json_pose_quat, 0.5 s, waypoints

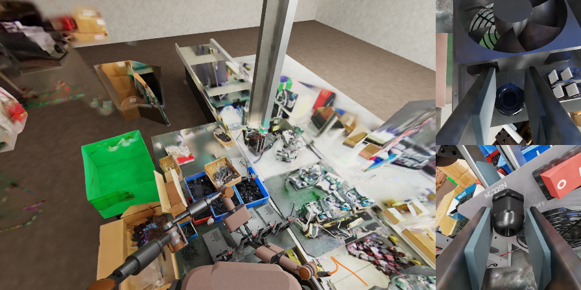R 357 -105 150, 56 72 -41, 45 -68 -58, 23. L 396 -80 147, -50 -50 -71, 56 -81 18, 20. Camera -60 61 1315, 70 3 -71, 5 -100 0
{"right": {"position": [0.357, -0.105, 0.150], "rotation": [0.388, -0.835, -0.093, -0.379], "gripper": 0.023}, "left": {"position": [0.396, -0.080, 0.147], "rotation": [0.190, 0.891, 0.242, -0.334], "gripper": 0.020}}

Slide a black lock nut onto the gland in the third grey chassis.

{"right": {"gripper": 0.013}, "left": {"position": [0.393, -0.082, 0.147], "gripper": 0.016}}
